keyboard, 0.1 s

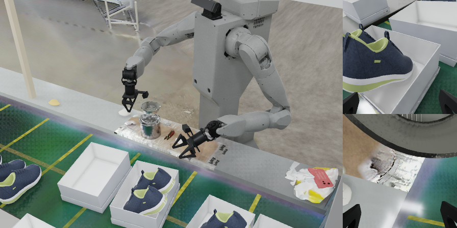R -236 1180 1804, -2 100 -3, -16 -4 -99, 89. L 30 1154 1369, -85 39 -35, -32 14 94, 89. Camera 1351, 0 56 83, 100 0 0

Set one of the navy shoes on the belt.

R> x1 L> a4 r7 s6 k1 e3 l1
